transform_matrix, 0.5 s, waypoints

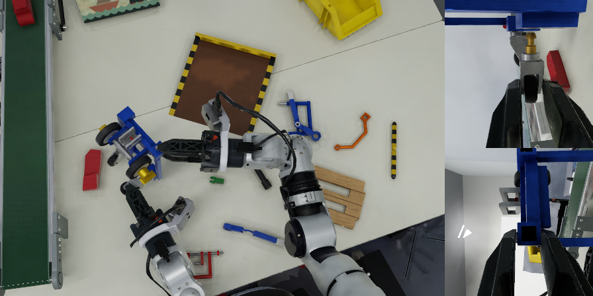R 361 40 189, 34 93 10, 7 8 -99, 18. L 347 118 75, 98 20 -9, -8 -3 -100, 17. Camera 78 37 947, 32 -11 -94, -33 -94 0
right matrix: 0.936 0.073 0.343 0.361 -0.348 0.075 0.934 0.040 0.042 -0.994 0.096 0.189; gripper: 0.018
left matrix: 0.199 -0.082 0.977 0.347 -0.980 -0.025 0.197 0.118 0.009 -0.996 -0.085 0.075; gripper: 0.017

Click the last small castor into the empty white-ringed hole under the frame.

right matrix: 0.936 0.072 0.345 0.361 -0.350 0.075 0.934 0.040 0.041 -0.995 0.095 0.189; gripper: 0.000
left matrix: 0.199 -0.082 0.976 0.352 -0.980 -0.029 0.198 0.107 0.012 -0.996 -0.087 0.074; gripper: 0.000
